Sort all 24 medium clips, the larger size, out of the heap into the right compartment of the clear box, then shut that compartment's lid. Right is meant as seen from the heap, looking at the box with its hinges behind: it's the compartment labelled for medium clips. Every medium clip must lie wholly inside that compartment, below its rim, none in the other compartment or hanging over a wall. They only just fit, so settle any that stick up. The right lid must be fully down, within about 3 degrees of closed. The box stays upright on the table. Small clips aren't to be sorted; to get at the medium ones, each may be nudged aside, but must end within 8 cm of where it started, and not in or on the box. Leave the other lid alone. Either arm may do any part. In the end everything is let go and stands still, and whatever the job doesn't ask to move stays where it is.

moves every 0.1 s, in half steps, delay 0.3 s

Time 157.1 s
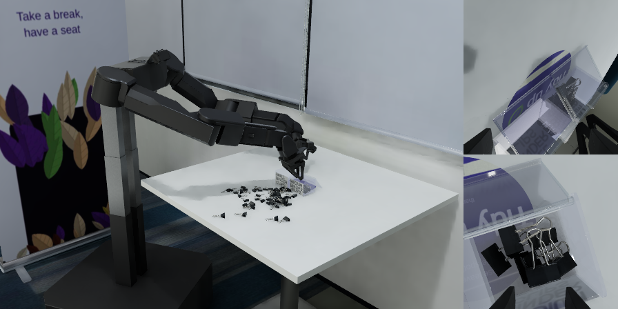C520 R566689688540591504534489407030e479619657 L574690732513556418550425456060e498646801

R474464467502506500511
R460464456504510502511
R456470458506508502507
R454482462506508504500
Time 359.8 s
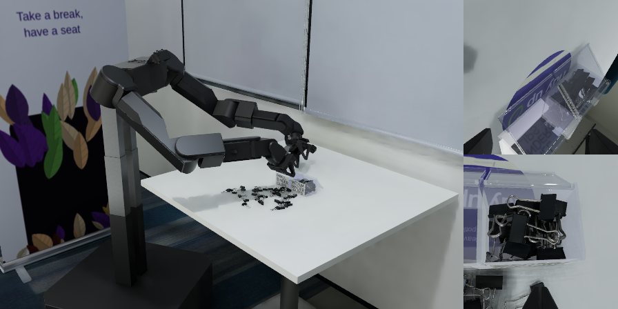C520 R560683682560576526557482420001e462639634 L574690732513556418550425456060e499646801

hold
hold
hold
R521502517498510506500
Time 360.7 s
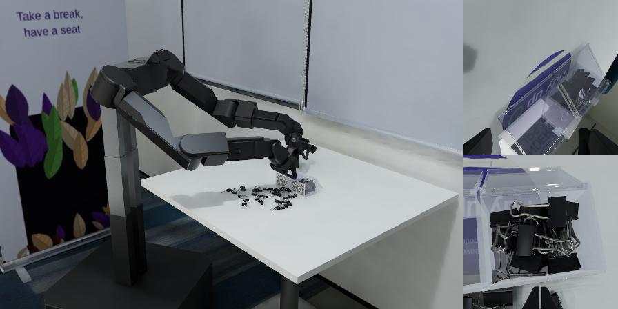C520 R563687687556580521551487415001e466638642 L574690732513556418550425456060e499646801

R511522479496508504500
R503512478496504504500
R503498486
R503496490
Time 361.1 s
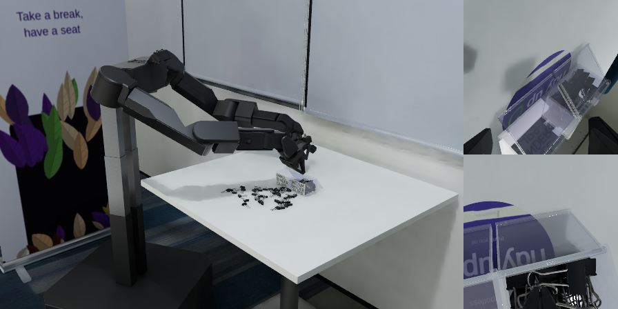C520 R571688694553584515543489410001e475632656 L574690732513556418550425456060e499646801

R504502492
R503508490
R502514492
R502514498
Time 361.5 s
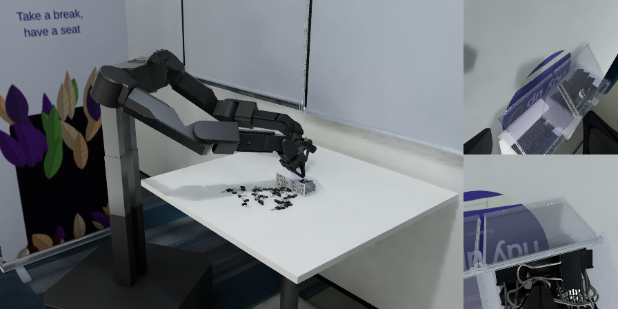C520 R571689693552584514542489410001e475632657 L574690732513556418550425456060e499646801

R502514502
R502514500
R494510496496500502500
R488508497494500506500
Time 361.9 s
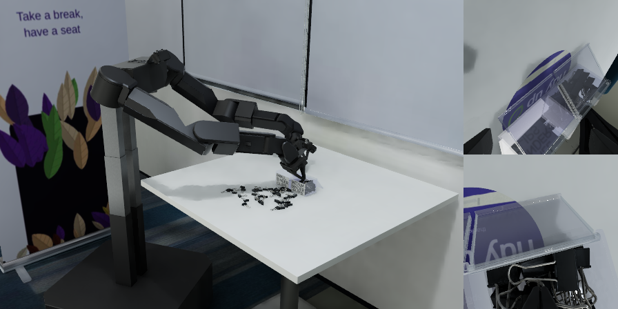C520 R571691692553584514542489410001e475632658 L574690732513556418550425456060e499646801

R484506499494498508500e504490496
R484506503494498508500e504490496
R486504493488496509500
R488502493494500508500
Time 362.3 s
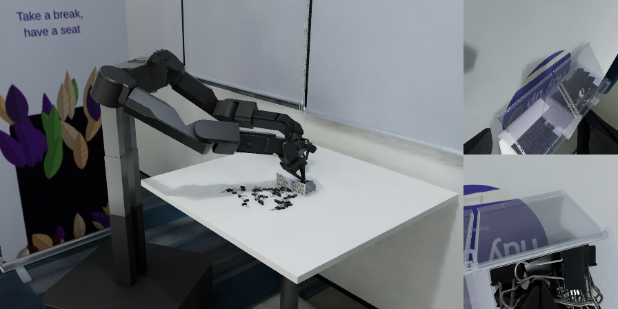C520 R570692694550585515541491409001e476631659 L574690732513556418550425456060e499646801

R494500494
R500498494
R500480496
R500464496
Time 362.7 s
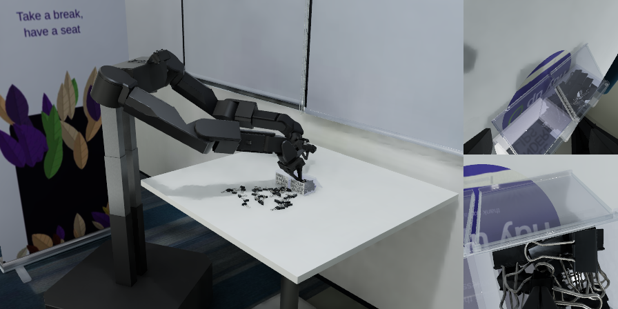C520 R567693693545589511543490410001e476630658 L574690732513556418550425456060e499646801

R517462489503500486500
R533470484505502476500
R539482474507506474500
R542488470506506470500
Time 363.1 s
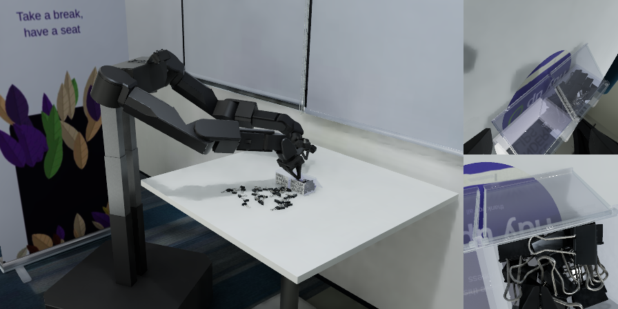C520 R568690694547587512543489410001e476630657 L574690732513556418550425456060e499646801

R536504466505506474500
R528518464505506482500
R513522473502506494500e504494506
R501516484
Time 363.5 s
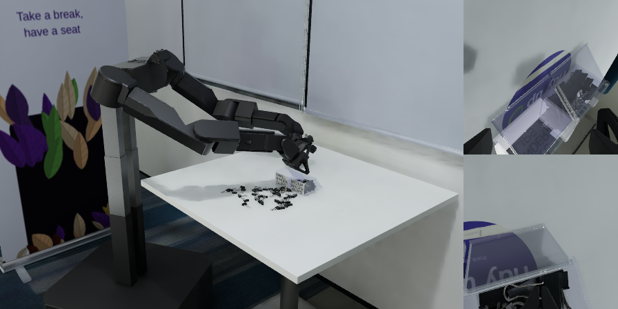C520 R576685693564575516539486409001e475631656 L574690732513556418550425456060e499646801

hold
R502496504
R500506502
R500514500
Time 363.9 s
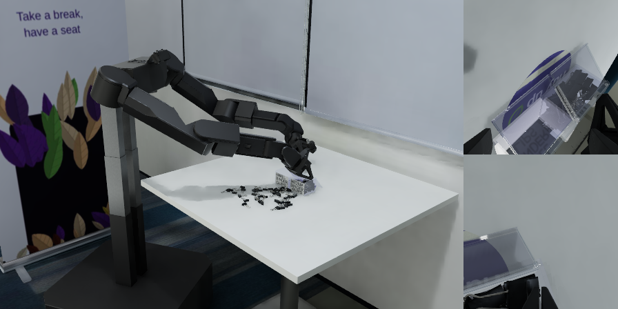C520 R578689688568572516535487407001e475630656 L574690732513556418550425456060e499646801

R500520500
R502520498
R498514500
R494508502
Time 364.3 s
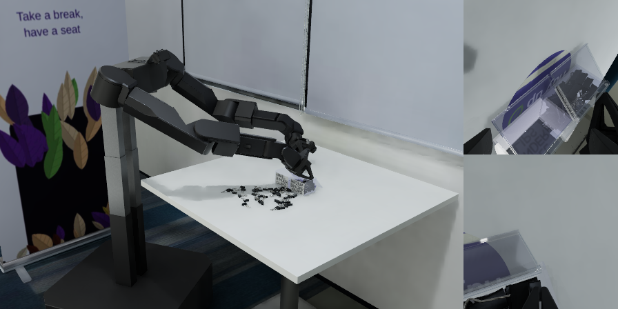C520 R579690688569571516535487407001e476630657 L574690732513556418550425456060e499646801

R490504509496498502500
R489504513
R493504512496498500500
R492504504
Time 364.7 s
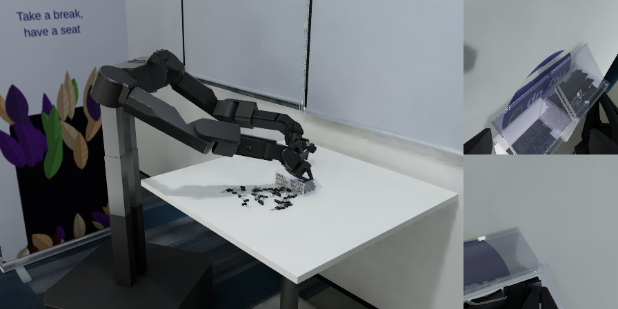C520 R578691689568571515535487407001e476630659 L574690732513556418550425456060e499646801

R492504502496500502500
R492504506e500498498
R496504498
R498500494
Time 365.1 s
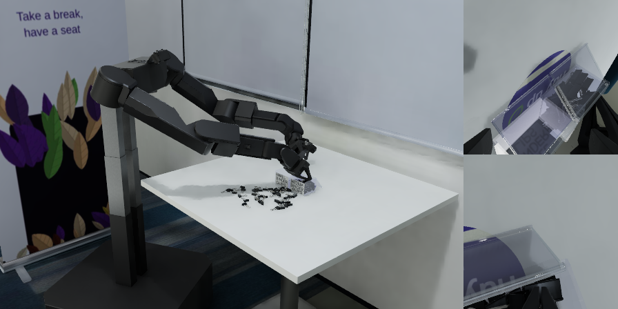C520 R577692692568572514535486407001e476632659 L574690732513556418550425456060e499646801

R499498490
R499498490
R501500490
R501500490
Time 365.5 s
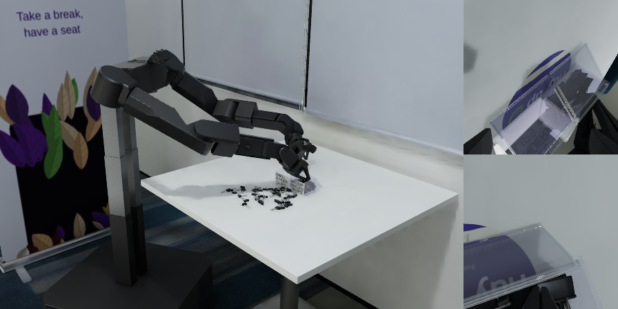C520 R576692693567573515535486407001e476631660 L574690732513556418550425456060e499646801

R499500490
R500500492
R502498496
R502498504
R500500504
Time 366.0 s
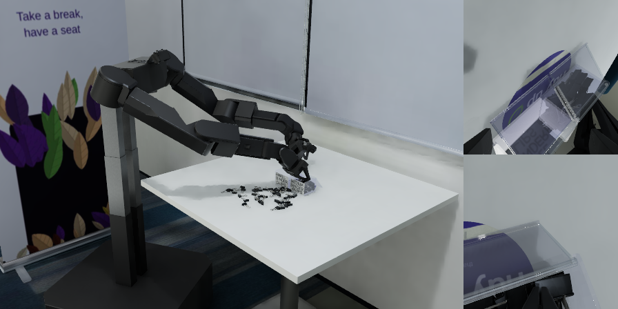C520 R576693692567573514535485408001e476631659 L574690732513556418550425456060e499646801

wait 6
R500484500
R500468500
R480456495500490500500
R461454478500484500500
R471468478502488498500
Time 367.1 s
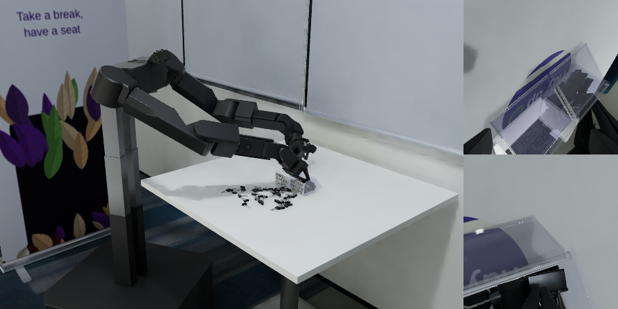C520 R576692692566574513535485408001e475632657 L574690732513556418550425456060e499646801

R473476487502488498500
R464482508504484502500
R464480506504484500500
R469492484502490500500
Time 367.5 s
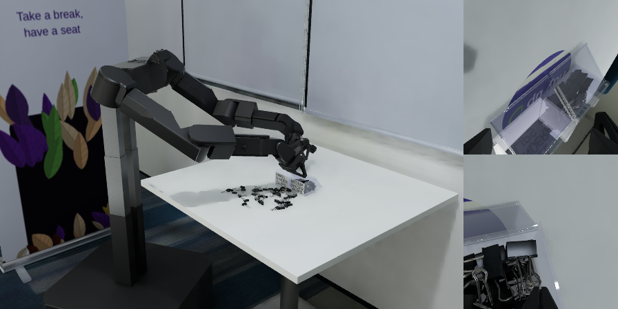C520 R571685685565575515541482411001e471632645 L574690732513556418550425456060e499646801

R473498487502492500500
R476496499502492502500
R484498505502494502500
R488500503502494500500
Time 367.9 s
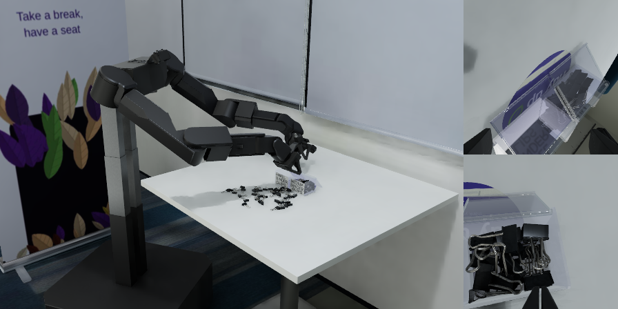C520 R566682684563574521549483415001e468632638 L574690732513556418550425456060e499646801

R486504497502492500500
R483506491502492500500
R481508489500492502500
R484506495500494502500
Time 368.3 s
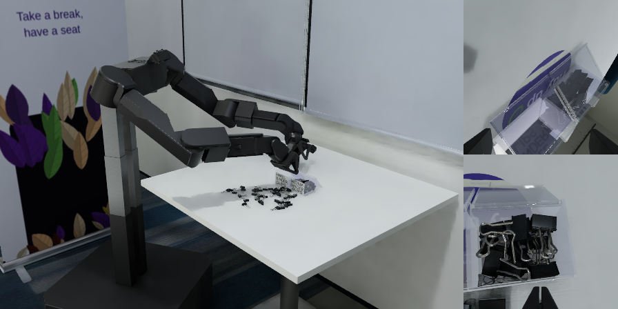C520 R563682685562575525554483418001e466632635 L574690732513556418550425456060e499646801

R490504501
R494500504
R494502504
R494502504
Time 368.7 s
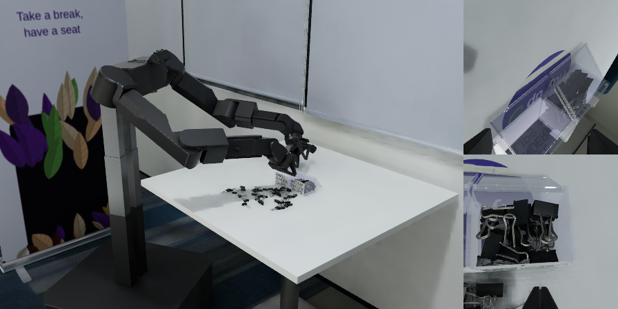C520 R561683683560575526557482420001e465632633 L574690732513556418550425456060e499646801

R494502504
R496504502
R496504498
hold
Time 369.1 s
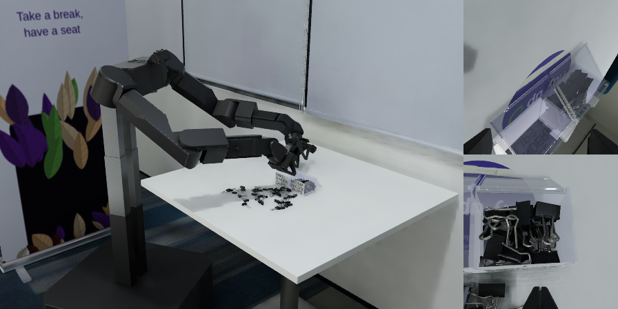C520 R560682683560575527557483420001e465632633 L574690732513556418550425456060e499646801

hold
hold
hold
R480504495501506514523
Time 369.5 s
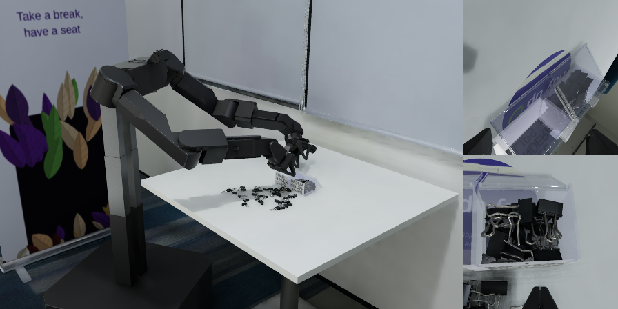C520 R560683683560575527557483420001e464632632 L574690732513556418550425456060e499646801

R457506490499512526523
R451504487497514526512
R451500489497514526500
R453496491497514526500
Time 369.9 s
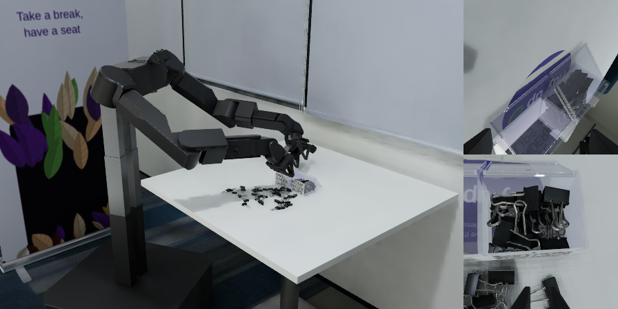C520 R557685682554580525556487418017e464633632 L574690732513556418550425456060e499646801

R454496493497514524500
R476496495499508512500
R478498495499508510500
R471500492497512516500
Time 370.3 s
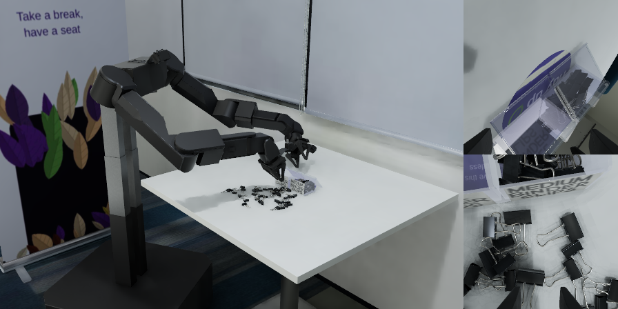C520 R545686679537591516548496412023e461634629 L574690732513556418550425456060e499646801

R472498496497508514500
R486498497498506508500
R492504496500504506500e506486496
R492510496498504506500e508482498
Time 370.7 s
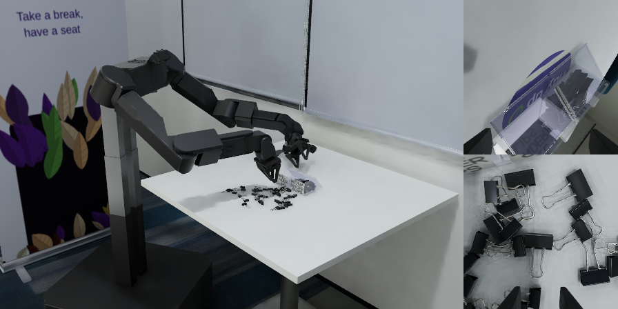C520 R539687678528595511542499409023e461635628 L574690732513556418550425456060e499646801

R495510488492504504500
R503496490496504502500
R504496492498504502500
R502502494496506502500
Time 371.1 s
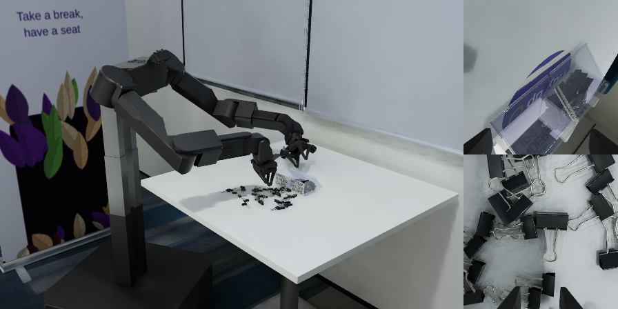C520 R535691678521597511539502408023e461635628 L574690732513556418550425456060e499646801

R502502494e512478499
R504500498e512478499
R509490489
R513486487
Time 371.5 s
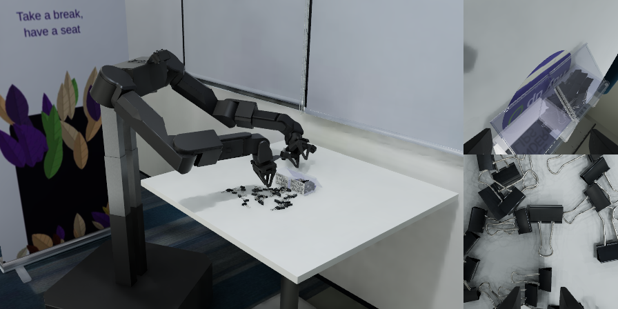C520 R533693678518598510536503407023e461634628 L574690732513556418550425456060e499646801

R513486489
R511488489
R510490491
R506496494
